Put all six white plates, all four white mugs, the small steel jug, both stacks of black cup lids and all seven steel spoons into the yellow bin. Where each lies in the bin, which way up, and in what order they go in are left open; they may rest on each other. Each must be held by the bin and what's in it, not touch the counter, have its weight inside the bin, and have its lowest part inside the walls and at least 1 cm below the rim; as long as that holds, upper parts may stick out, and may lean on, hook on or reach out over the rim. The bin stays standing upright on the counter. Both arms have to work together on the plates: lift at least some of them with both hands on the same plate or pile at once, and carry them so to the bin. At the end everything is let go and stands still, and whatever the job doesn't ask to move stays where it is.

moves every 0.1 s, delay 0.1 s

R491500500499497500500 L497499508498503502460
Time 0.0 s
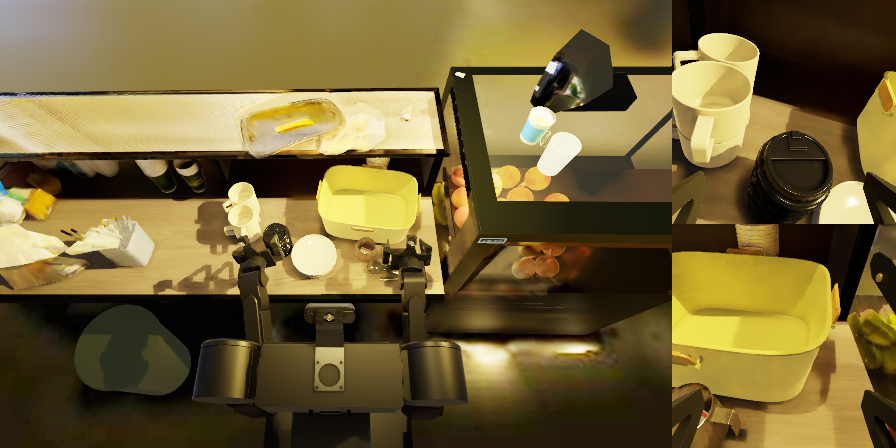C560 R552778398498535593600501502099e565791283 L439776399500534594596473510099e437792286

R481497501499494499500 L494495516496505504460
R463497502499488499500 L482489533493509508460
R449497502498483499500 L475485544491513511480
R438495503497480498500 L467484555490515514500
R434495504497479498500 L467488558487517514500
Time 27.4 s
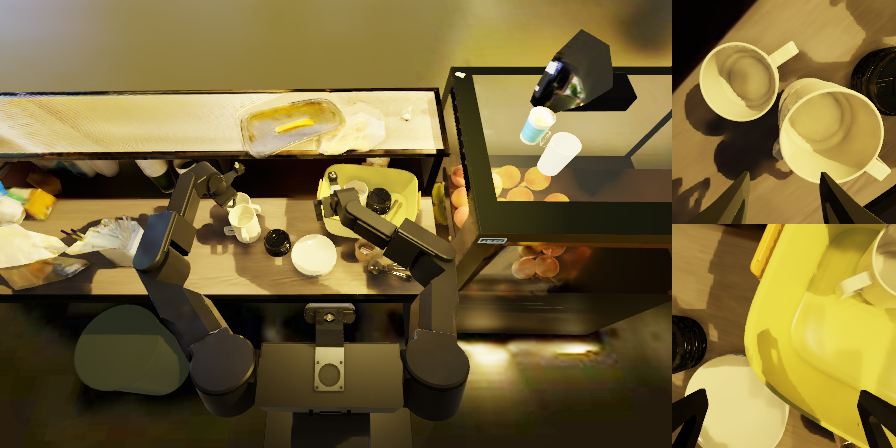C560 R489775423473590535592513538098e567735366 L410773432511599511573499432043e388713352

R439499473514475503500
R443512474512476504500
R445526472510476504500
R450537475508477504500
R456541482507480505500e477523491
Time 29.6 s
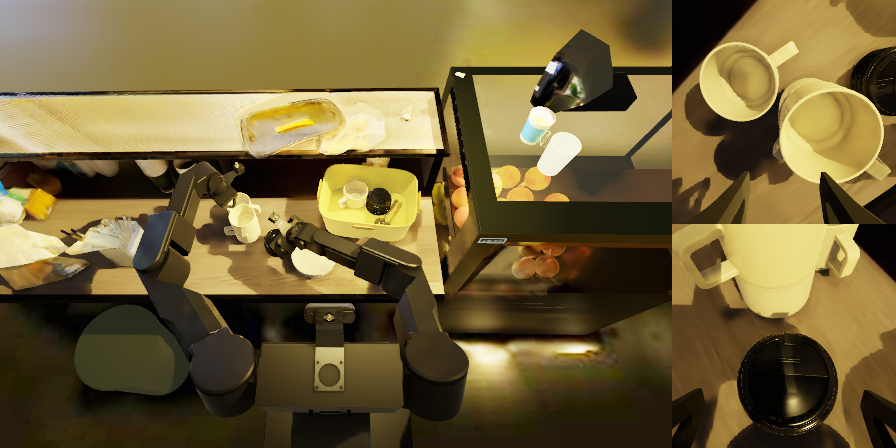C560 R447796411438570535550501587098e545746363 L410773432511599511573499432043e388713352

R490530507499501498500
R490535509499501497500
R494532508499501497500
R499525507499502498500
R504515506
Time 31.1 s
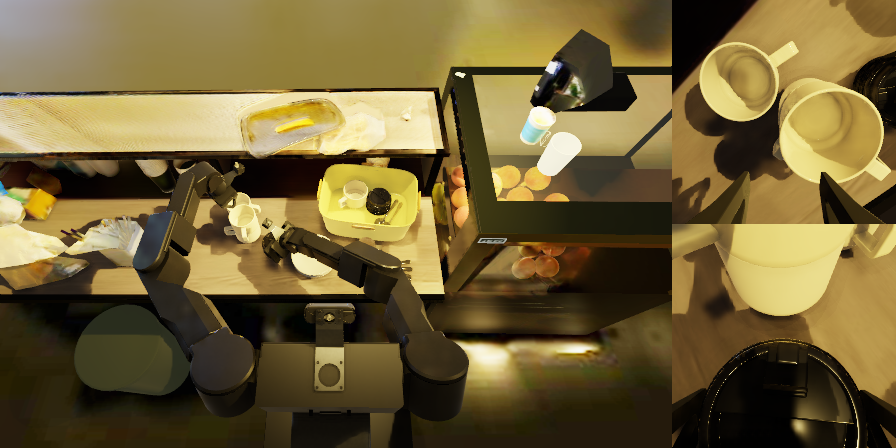C560 R441808411441574533549501587093e534746362 L410773432511599511573499432043e388713352

R504474508
R504480509
R504487507
R504492506
R505493506
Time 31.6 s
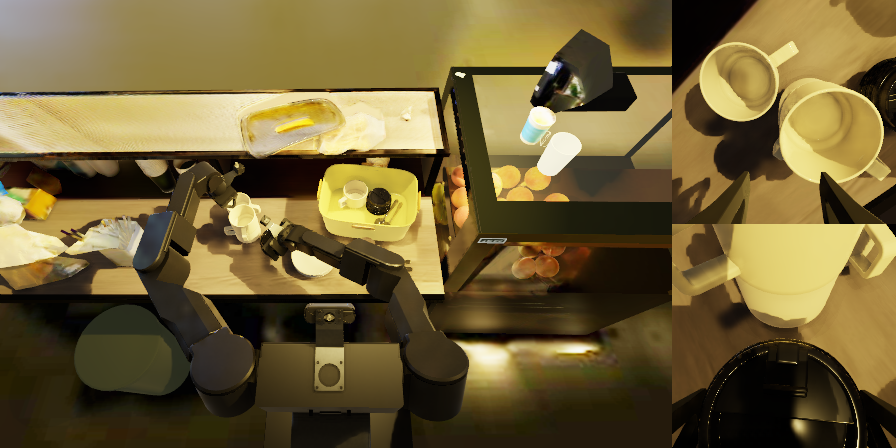C560 R441803412440573533549501587093e536745363 L410773432511599511573499432043e388713352

R505493506
R505493506
R504494506
R501495504
R499497501
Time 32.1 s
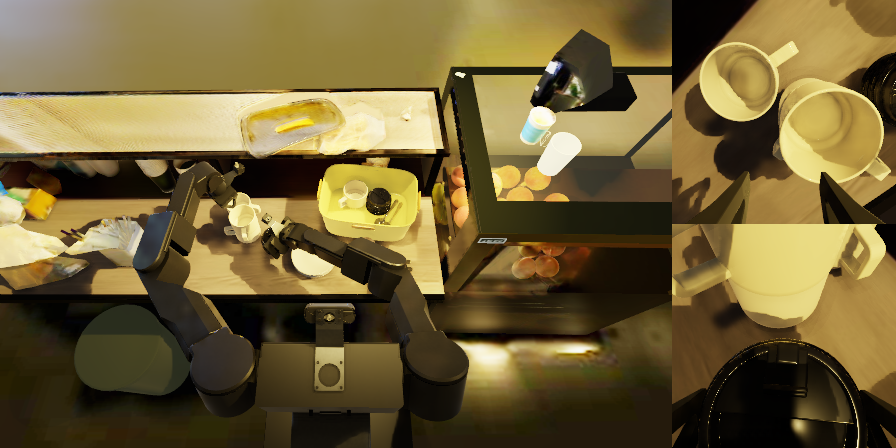C560 R442802413440572534550501587093e537745363 L410773432511599511573499432043e388713352

hold
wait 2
R503491501500501500490 L501507502
R506482502500503499490 L502514503
R516466507501507499490 L503527503500500500500
R524455511501511500490 L509536504
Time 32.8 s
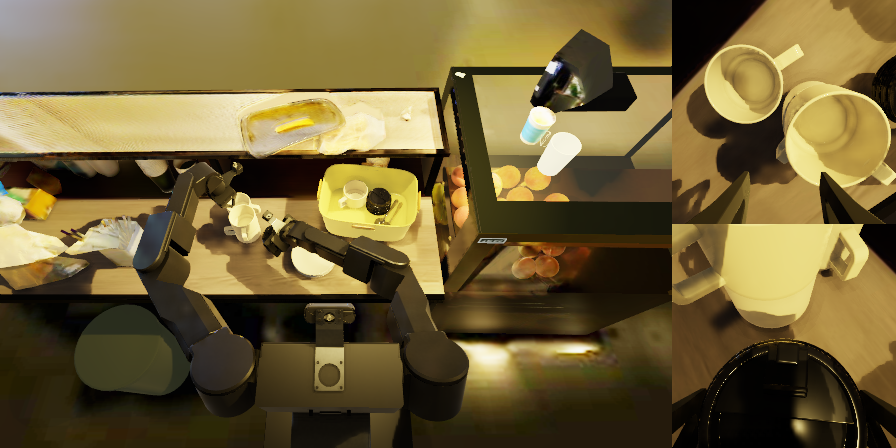C560 R444798414443574536554501584093e540744364 L408774433512598513574500433043e388714353

R531447512500514500490 L513539501498502500500
R534446511500515500490 L521538501497503500500
R537449512500515501490 L525529503498504500500
R542455513499516500490 L523523503498504500500
R550467518498517499490 L520517501498503500500
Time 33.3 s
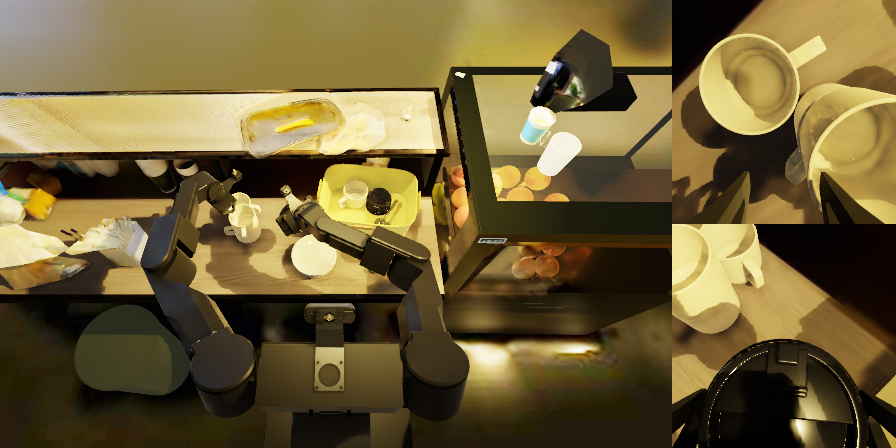C560 R464775422459577549577501564093e554738367 L406785434511598515575501434043e391717354

R553475521498517499490e525496499 L520513501498503500500
R557489524497518498490e524501496 L520510500498504500460
R558500525495518499490 L520508501498503500460
R561514523494519498490 L521507501498503500471
R564521523494521498490 L522505502499504499492
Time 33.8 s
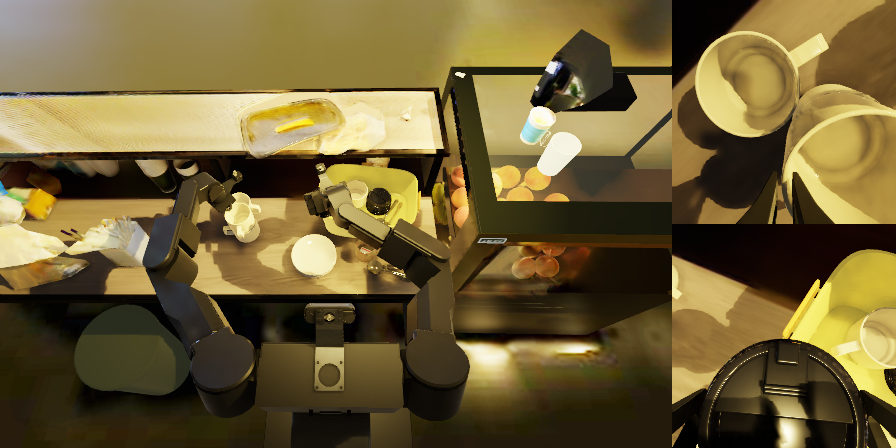C560 R493766433478581553594503534093e566736366 L405786434511598514575501434003e392717355

R560533518494520497490 L522505502499504499500
R553540513494519497490 L521504502499503500500
R545552505494517497490 L521501502499503499500
R541556501494517497490 L521499502499504499498
R537555498494516497490 L519494502500504499498
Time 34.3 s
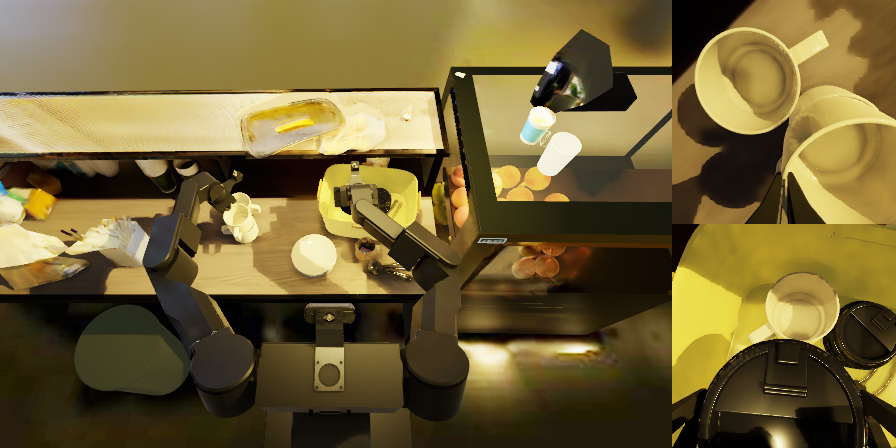C560 R515779439494585552600503506093e572739363 L406786434510599513576501435003e392717355

R532552499496514497490e495527487 L519489502500503499498
R522549498497510498490e491527487 L517486502500503498498
R512551495496507499490 L513482504501503498498
R501543493496502499490 L508485505
R498534494497501499490 L507491504
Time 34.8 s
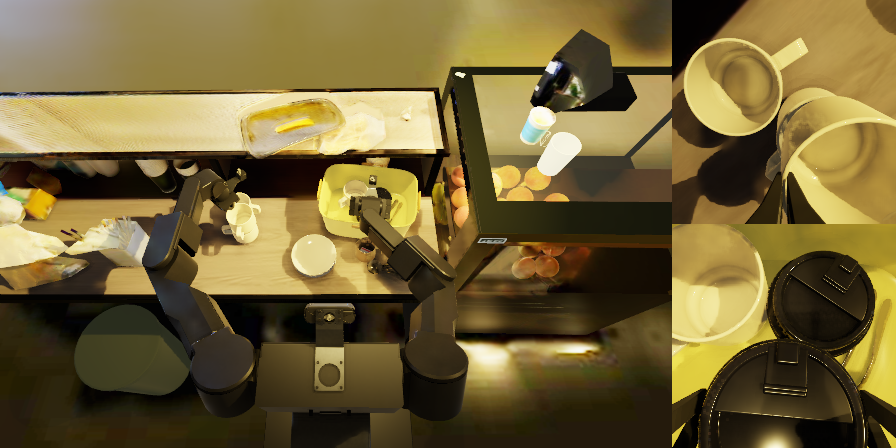C560 R528800440506587549599500488093e570749358 L410782434511599511574500432002e392716355

R500522496 L505497502
R498516494 L504498501
R496507495498500500514 L504498501
R495503495498500501508 L504498501
R495503496499499500506 L503498501e501494501
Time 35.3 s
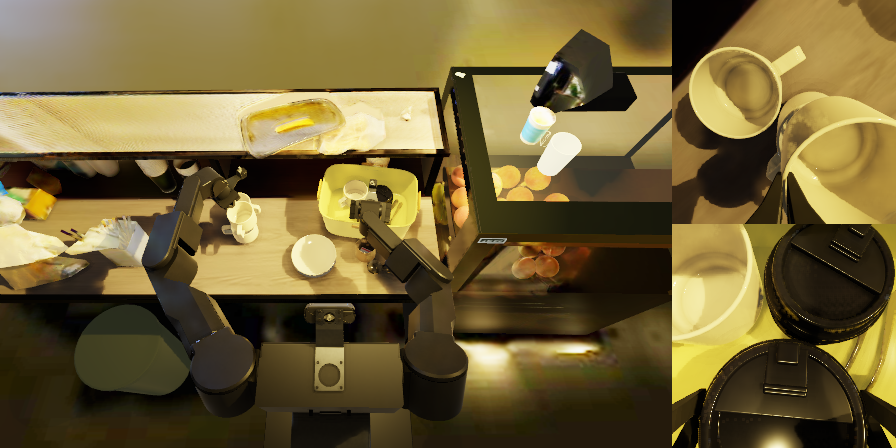C560 R529803440507587548599499487096e569750358 L410781434511599511573500432002e392716355

R497505496 L502499501e501495502
R496505496 L497499500
R496505496 L498500500
R497505496
R497506496
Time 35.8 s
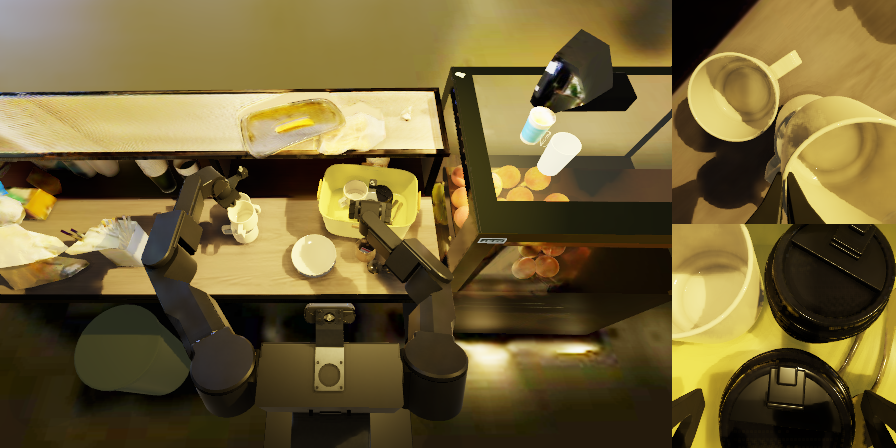C560 R528803440507587548599499487098e569750358 L411781434512599511573499432002e392715355

R498505497
R498505497
R498504497
R498503498
R498502499
R498501500
hold
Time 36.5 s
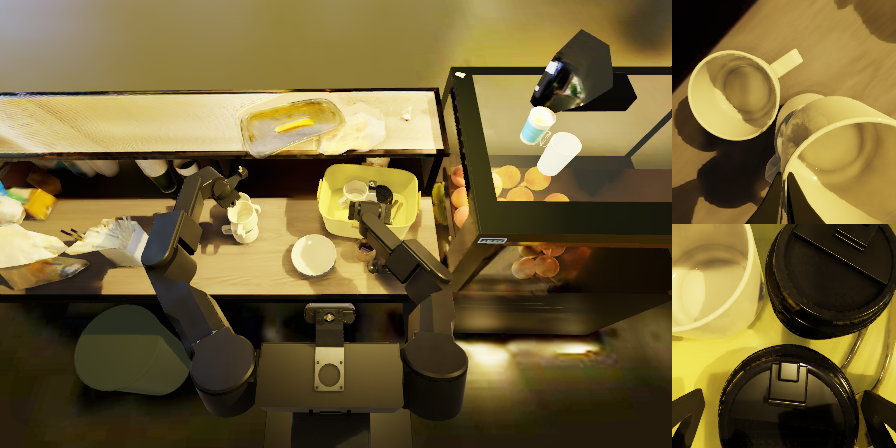C560 R528804439507588548599500487098e569751357 L411781434512599511573499432002e392715355

hold
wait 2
L496501500
L493501499
L491502499
L490504499
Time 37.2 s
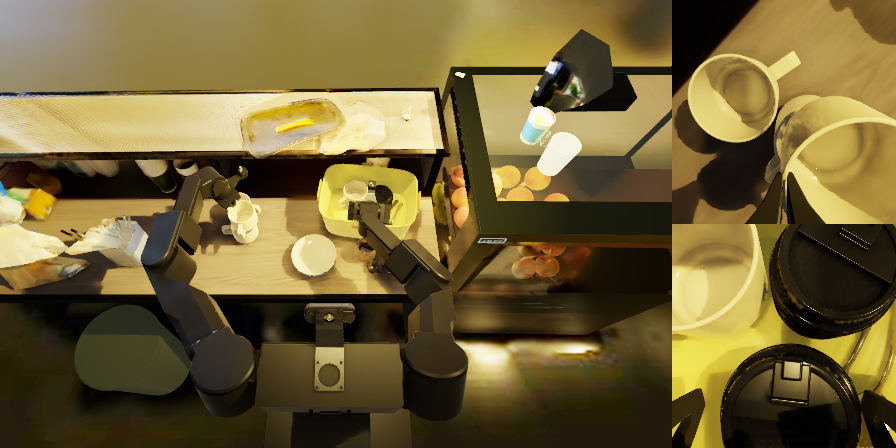C560 R528804439507588548599500487098e568751357 L411780434513598512572499431002e392715355

L491507499
L494509499
L495512499
L497514498
L499515497
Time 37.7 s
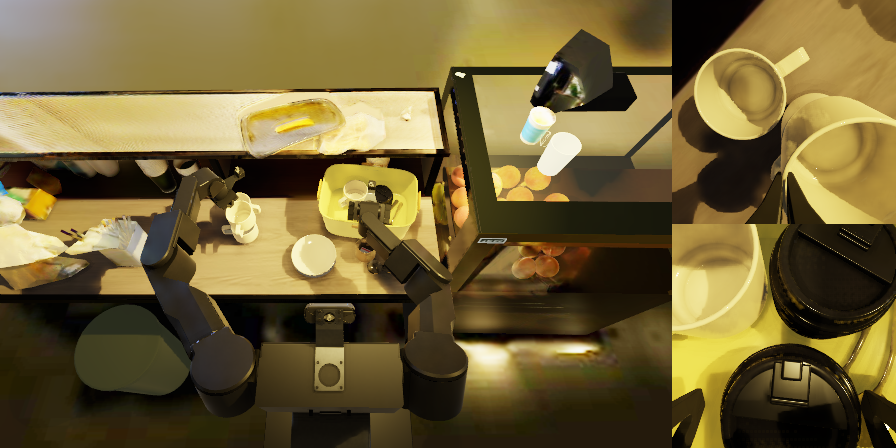C560 R528804439507588548599500487098e568751357 L408782434513598513573500432002e392715355

L503514498
L504513498
L504513498
L506512498
L507511498
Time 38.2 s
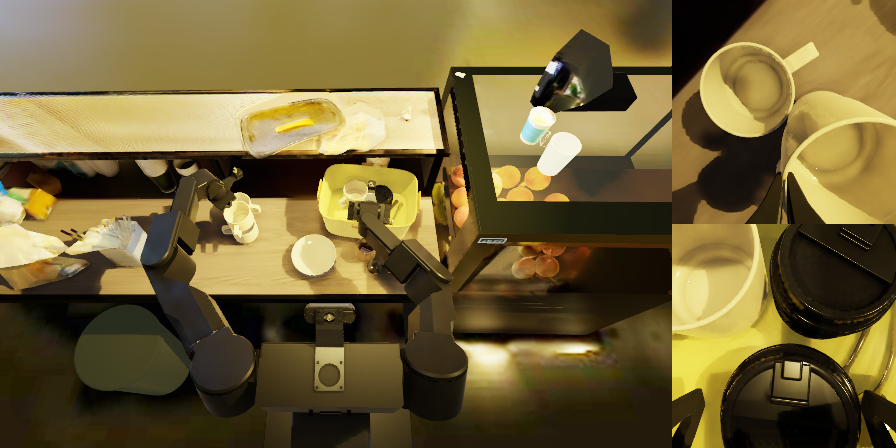C560 R527804439507588548599500487098e568751357 L406783435513598514574500433002e392715355

L508511498
L508511498
L508510498
L508509498
L509509498
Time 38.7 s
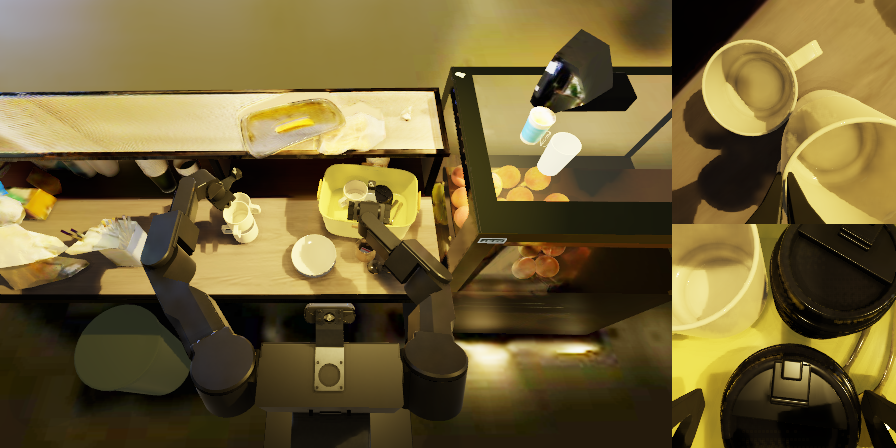C560 R527804439507588548599500487098e568751357 L406783435512598514574501433002e392715355

L509509498
L508509498
L508509498
L509505498
L510500498
L510492503
L509493504
L508495505
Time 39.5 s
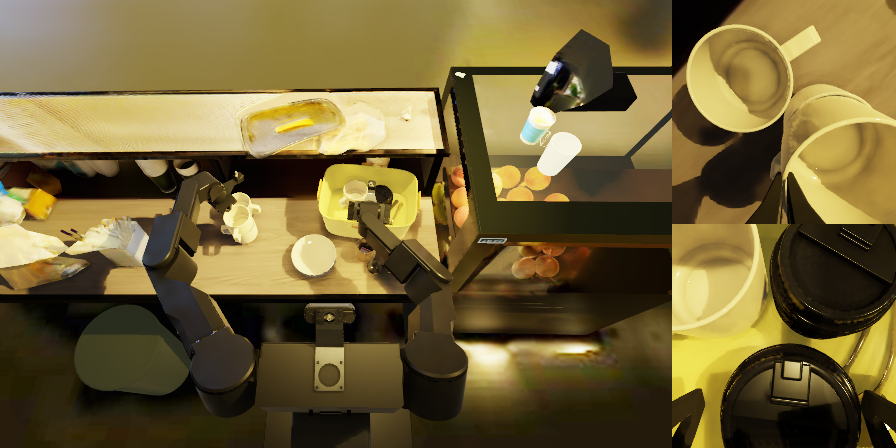C560 R527804439507588548599500487098e568751357 L406786433510599511574500433002e392716355

L506497505
L505497504
L505497504
L506497504501501500522
L506497504501501500522
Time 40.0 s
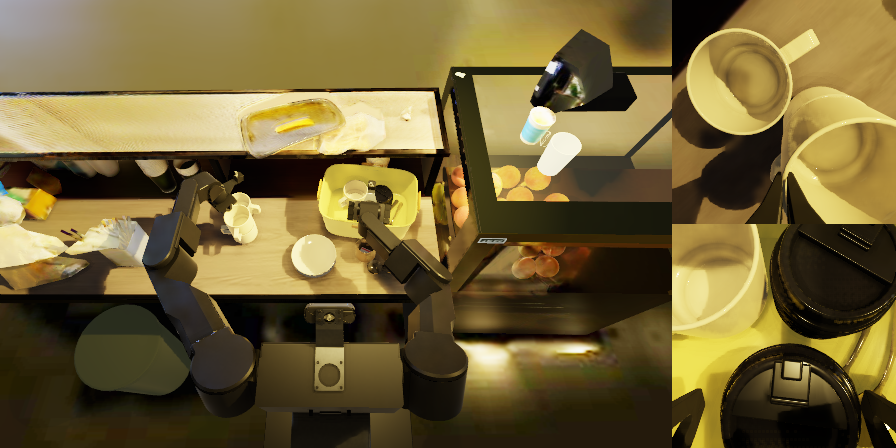C560 R527804439507588548599500487098e568751357 L406786433511599512574500432007e392716355

L507497504501501500517
L507496504
L508496504
L507496504
L505497503
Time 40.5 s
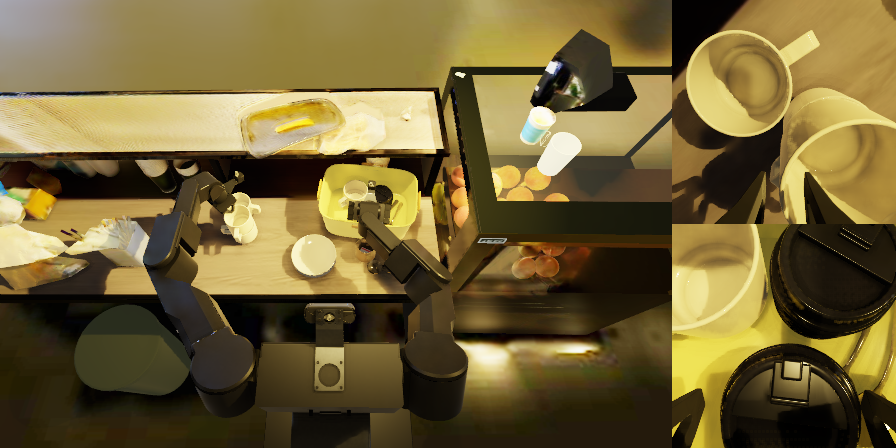C560 R527804439507588548599500487098e568751357 L407786433511599512573500432023e393716356

L502501501
L501505500
L500505500
L500503501
L499503500
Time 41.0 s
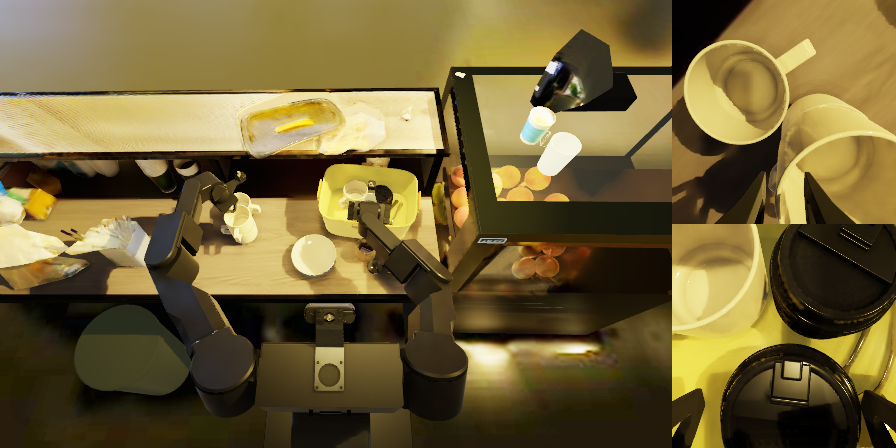C560 R527804439507588548599500487098e568751357 L408787434511599513573501432023e393716356

L498502500
L498502500
L498501500
hold
hold
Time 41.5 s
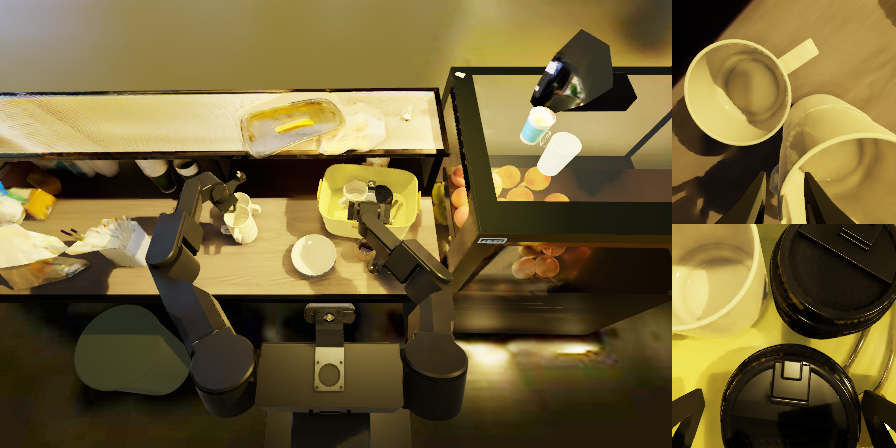C560 R527804439507588548599500487099e568751357 L408787434511599513573500432023e394717356

hold
L500504500
L501507500
L500506499499500500486
L499504498499500500486
L498502499500499500483
L498501498500500500492
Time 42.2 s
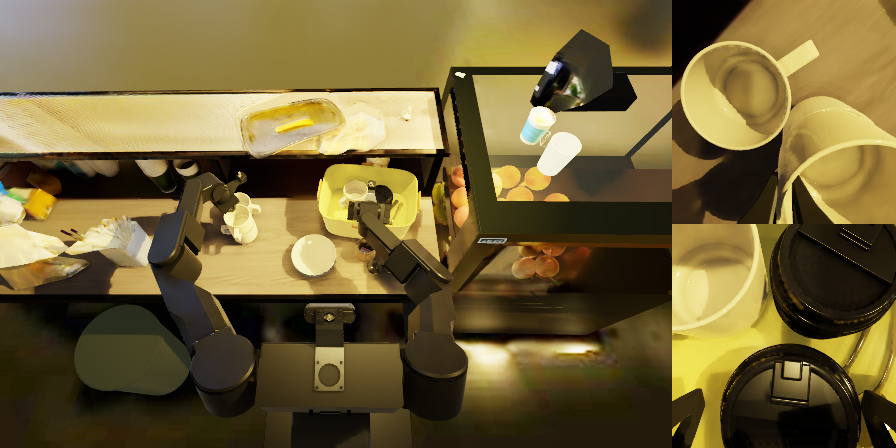C560 R527804439507588548599500487099e568751357 L408788435511599513573500432007e395717357

L499501498500500500495
L497501498500499500495
L496499498499499500495
L495496497
L494489498
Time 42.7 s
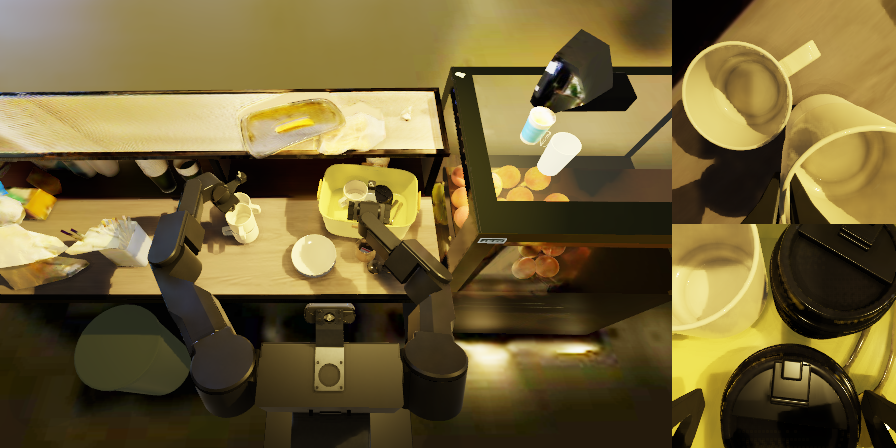C560 R527804439507588548599500487099e568751357 L408788435511599513573500432006e395717357

L495483499
L497478501
L495476501
L490478502503498498495
L485482503504498499495
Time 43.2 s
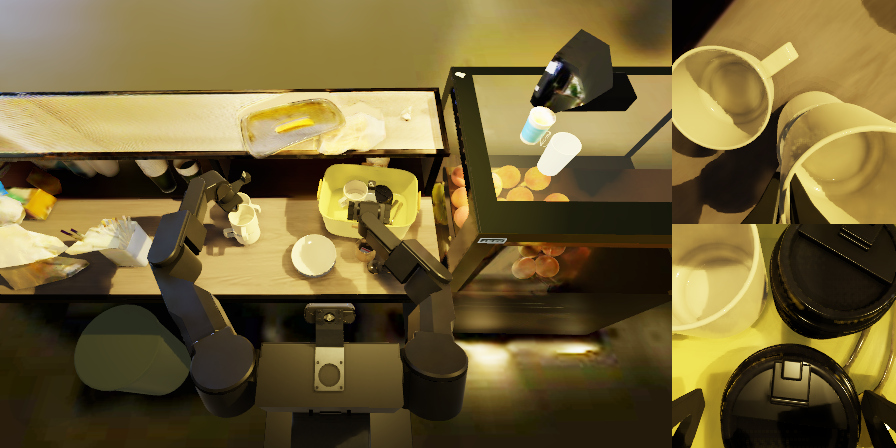C560 R527804439507588548599500487099e568751357 L412786433510599508572498430006e395717357

L482487501503497499495
L482488500502497500495
L482488500502497500495
L482489501502497499495
L485490501502497499495
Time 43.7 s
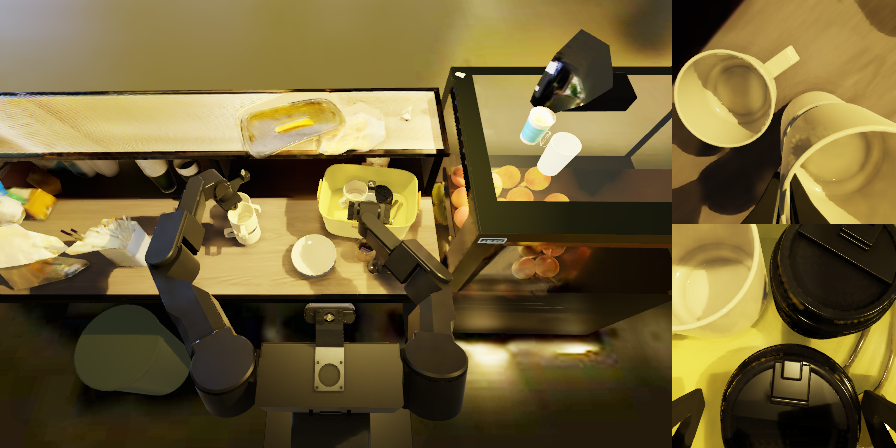C560 R527804439507588548599500487099e568751357 L409783433511599510572499430006e393716356

L494494502
L498498500
hold
hold
hold
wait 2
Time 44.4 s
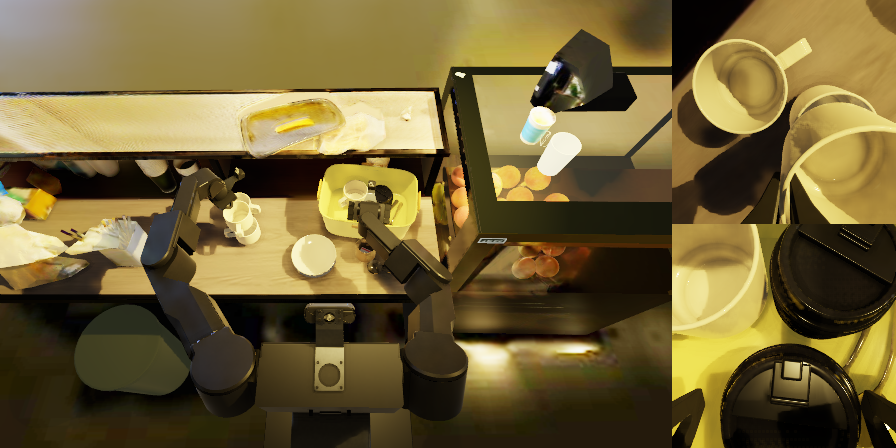C560 R527804439507588548599500487099e568751357 L408782433511599512573500432006e391715355

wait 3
R500490499 L504494499500499500495
R500481499 L509489498501498500495
R500463500502500501500 L527485494504496498495
R504448501504501500500 L544485489506493497495
R512438493512506501500 L562486485508494496495
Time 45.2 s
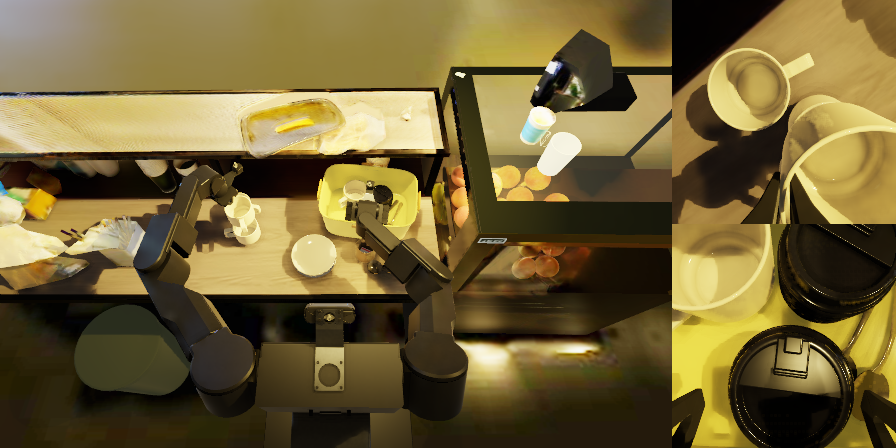C560 R527796436507589545599500485099e571750357 L413773434511597520583502444006e388715352

R514440479518511503500 L573492482507494496495
R509454464521511508500 L576488486506493495495
R506469457523511510500 L575483493507492495495
R505482453523512513460e506550458 L581483499507491494495
R506485457523513515460e492561448 L596486500506493492495
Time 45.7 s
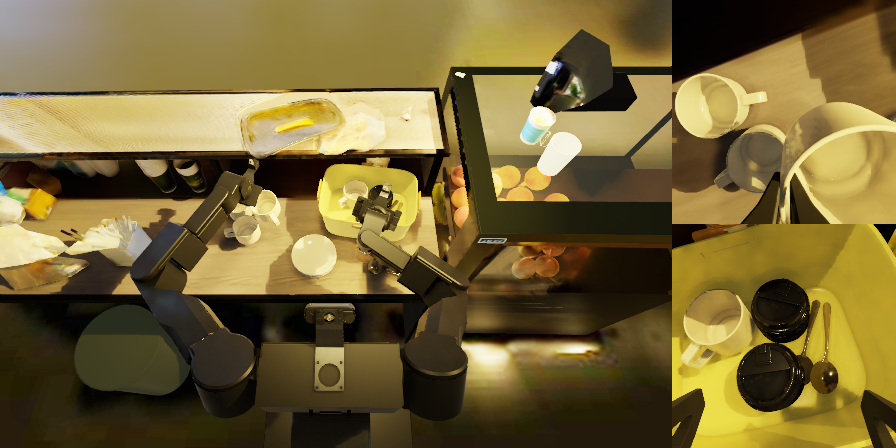C560 R535772422517565574591519463085e577757348 L436765431508593535596502472006e389720351

R505494453518519518460 L601490501506494493495e551511536
R497495449515522518468 L594491501506493494495e555508536
R492497452513520519484 L586500500507492497495
R492509451510521523495 L586502500509491497495
R493522455515517524500e404549384 L580518495504495501495
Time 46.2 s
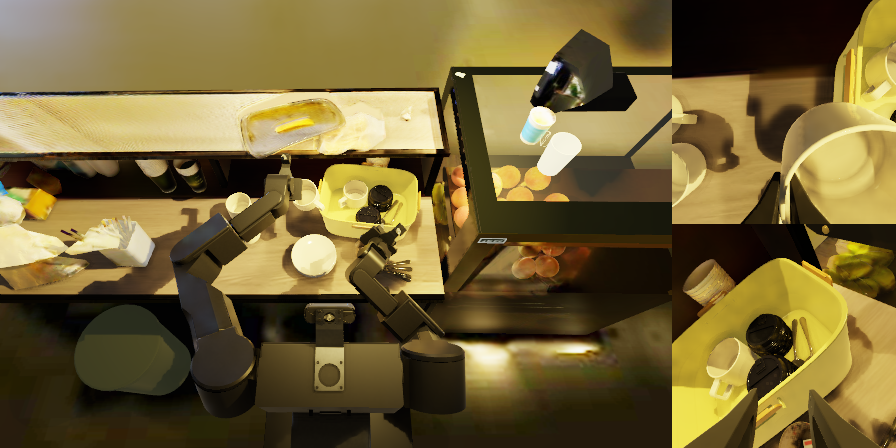C560 R536771399534546582562554444032e560781320 L469761434505587549600496498006e408724363

R493524462522513525500e408530369 L571531494499497504495
R507526467509512519500e453510420 L543525496498499503495e543508511
R513512487500505505500e503502482 L524514496e521505505
R512485507505501498500e518502514 L513507495e509503502
R505490505e516501512 L512505496e509503501
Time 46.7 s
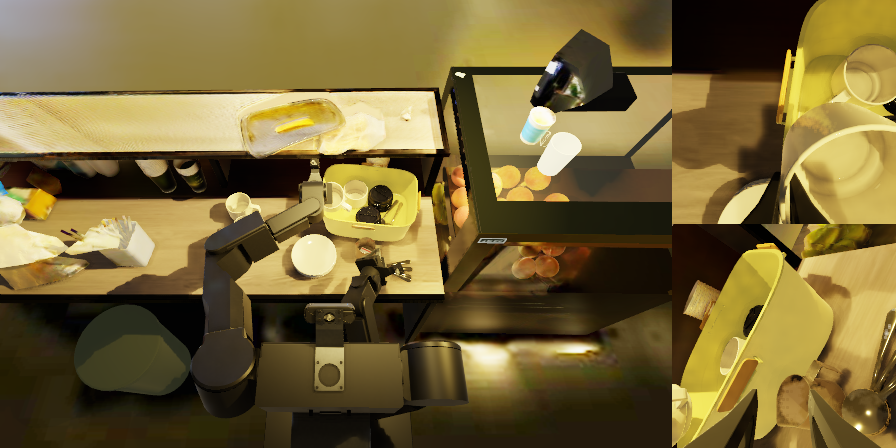C560 R533779388534539586541575449032e536792287 L484767434501587550600499501006e425727369

R501495502e515501509 L513506496e509504501
R502494503e515500511 L513505496e509503501
R499508494513502508500 L521518498494501503495
R499511492513503508500e498501463 L518515499495501503495e522500505
R506535480493506505500e505501477 L510507501498500502495e513499503
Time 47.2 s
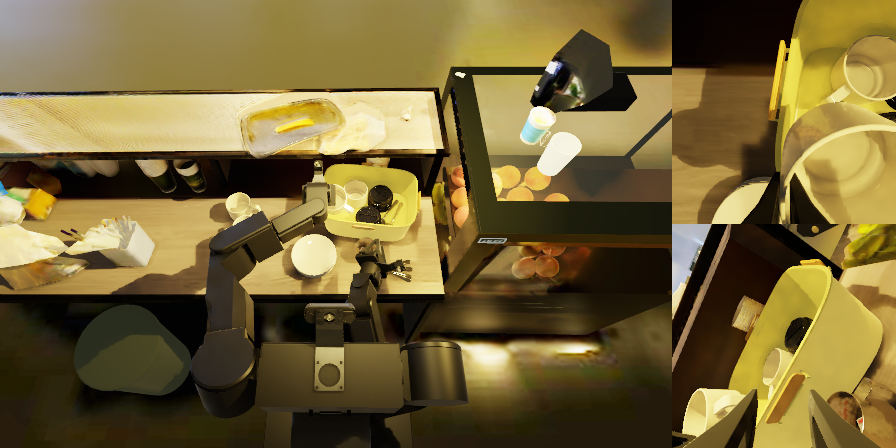C560 R534778388534528590535585460032e540792284 L488773433498589545600502501006e429727370

R498524488509503508500 L506514504494499504495
R497512494512502508500e510499475 L505513503494499503495e516498503
R501556474497504513500e510496461 L510518505492500505495
R492553477507502521500 L510521507488501506495
R497557476490501521500 L508527510486499508495
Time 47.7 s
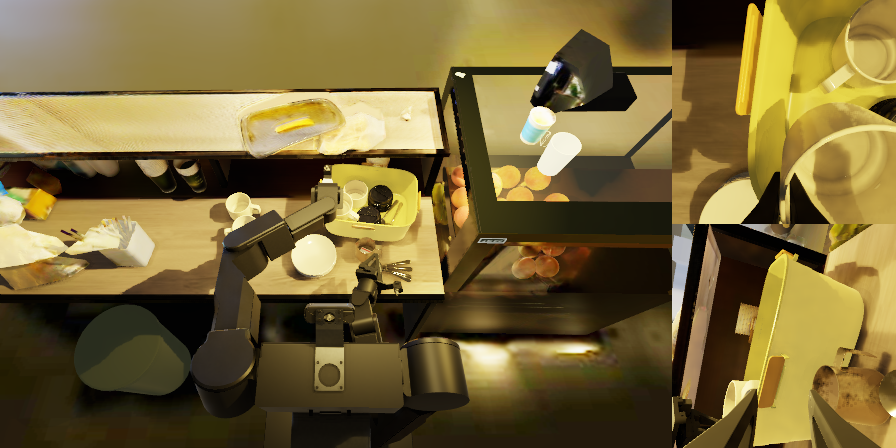C560 R530782384530514594516597480032e541791270 L491780433493594534600507499005e438728371

R495565477471496520500e506498488 L505526511487499508495
R496531490477498518500e509503510 L500528510490498506495
R499510502484497512500 L497530509492497505495
R503507510492499507500 L495527505495497504495
R507511511497501503500 L495523502498497502495
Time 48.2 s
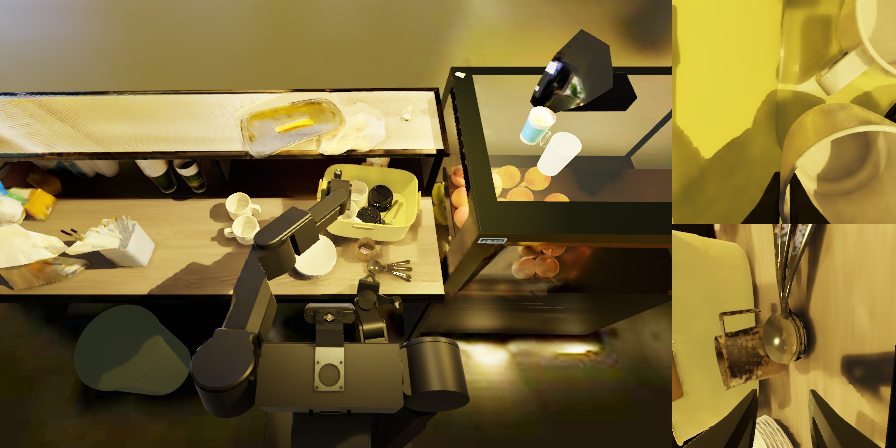C560 R528804378516553583491585448032e542791267 L494795438483597516598517497005e457726371

R501513504496500502500e516502510 L497514500
R500512500496500500500e516502508 L499507497
R502506500498499498500 L503498498499500500522
R499507498 L503494498499500500522
R498506498e511501505 L503494499500500499518
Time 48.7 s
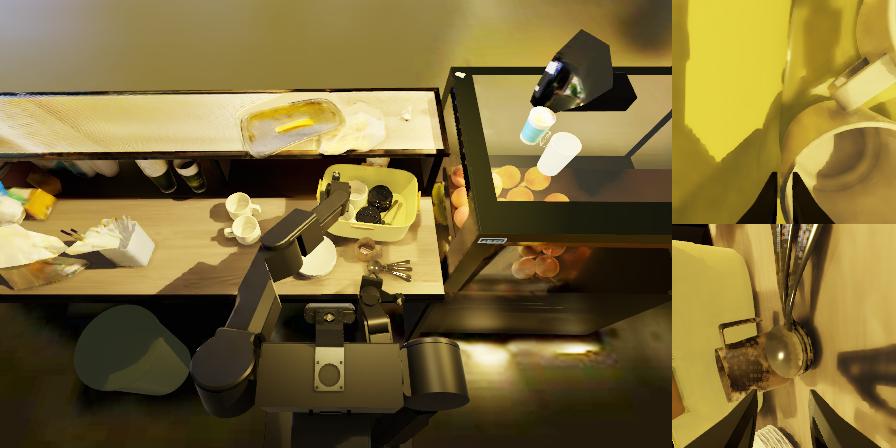C560 R529805380515554583488584447032e545791270 L493798437482597515598518497023e461727371

R498506498e511501504 L500497501
R500504501 L499499501
R500502500 L497499501
L497499501
L497498502
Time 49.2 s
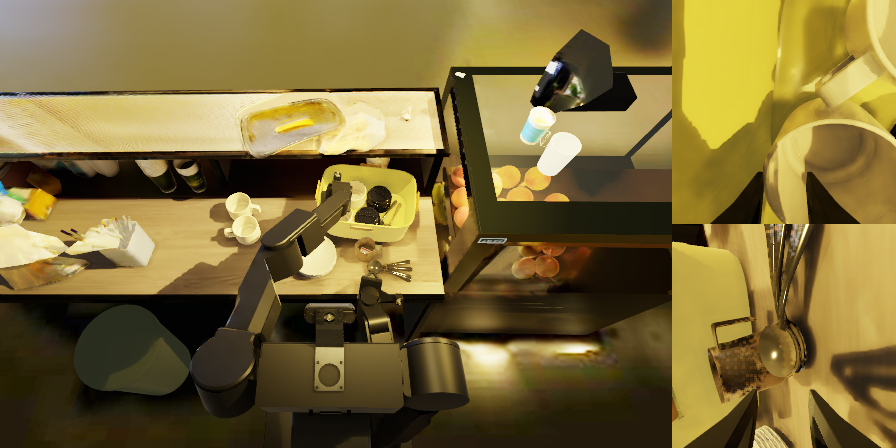C560 R528806380515555582488583446032e546792270 L494798437483597515598518497026e461727371

L496499501
L496500501
L497500501
L495500501
L495501501
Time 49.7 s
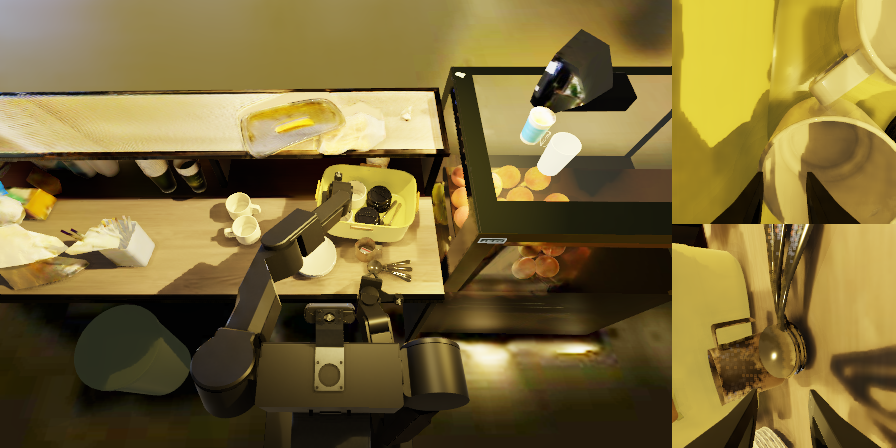C560 R528806380515556582488583446032e547792271 L495798437483597515598517496026e461727371

L495501501
L495501501
L495501501
L495500501
L495501501
L497500501
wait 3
R500503502
R500505503
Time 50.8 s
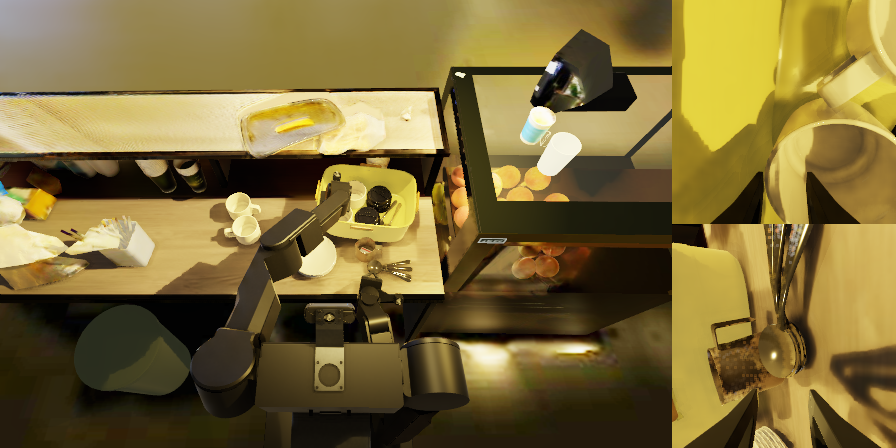C560 R528807380515556582488583446032e548792271 L494798437483597515598518497026e460727371

R500507504
R501508504e514501507
R501508505e516501509
R503507505
R500507504
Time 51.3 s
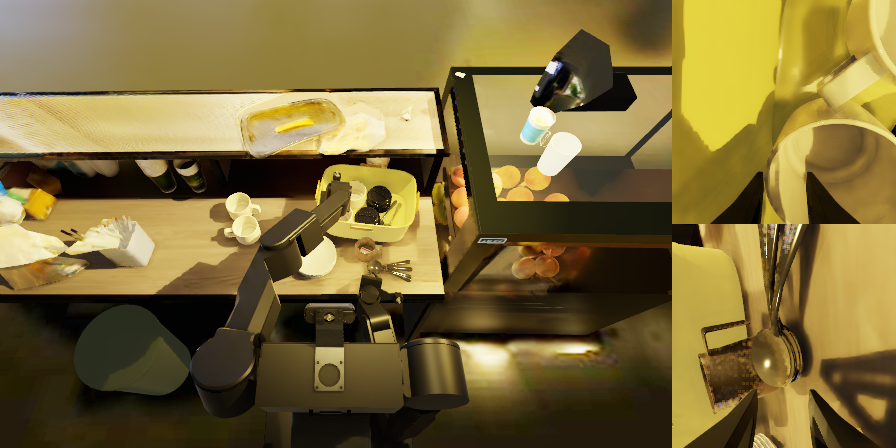C560 R529810382516555582489583446032e552792274 L494798437483597515598518497026e460727371

R498506504
R499506505e509500508
R500504504e511500508
R503505504
R501507503
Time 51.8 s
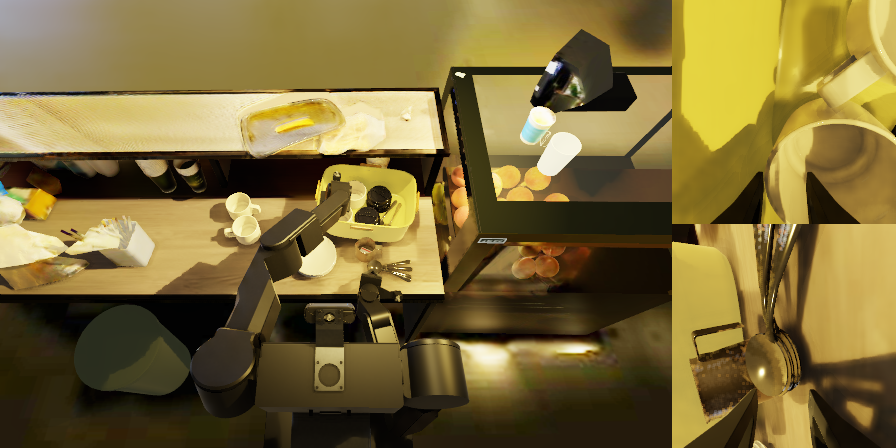C560 R529812384515555582489583446032e554792276 L494798437483597515598518497026e460727371

R499508502
R500508502
R499508501e508499503
R500508500e509499503
R501508500
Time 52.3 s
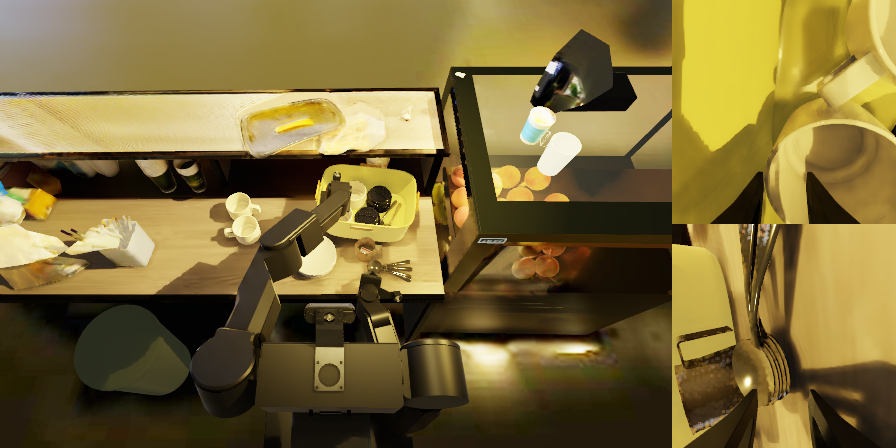C560 R529814385515555582488584446032e556792277 L494798437483597515598518497026e460727371

R500510498
R500512498
R501514497
R500500500500500500500
hold
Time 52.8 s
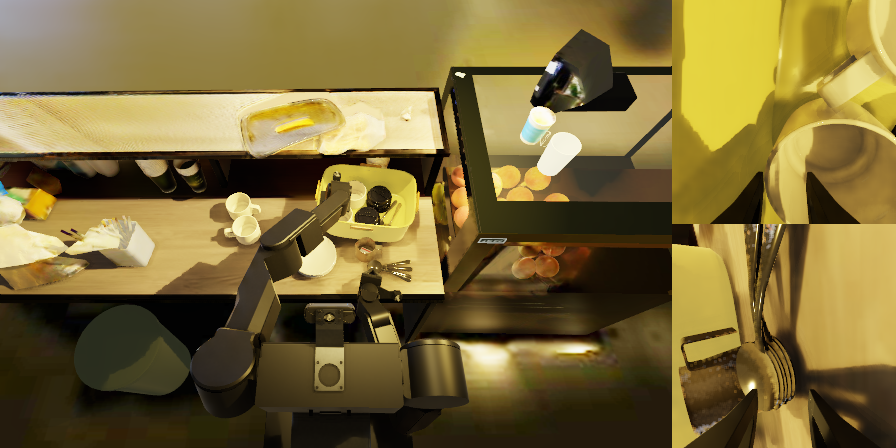C560 R529814386515553583487585448031e557792278 L494798437483597515598518497026e460727371

hold
hold
hold
R503502501499500499500
R506504503497501498500
R506503507
